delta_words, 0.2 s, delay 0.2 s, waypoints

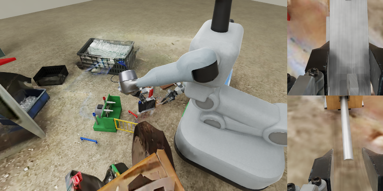R 175 1068 958, -77 55 -31, -38 0 93, 28. L 25 983 899, 53 82 21, 37 0 -93, 29. Camera 1090, 0 71 70, 100 0 0

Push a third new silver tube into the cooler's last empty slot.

R right 0 tipaway 0 close 28 L right 1 tipaway 0 close 29
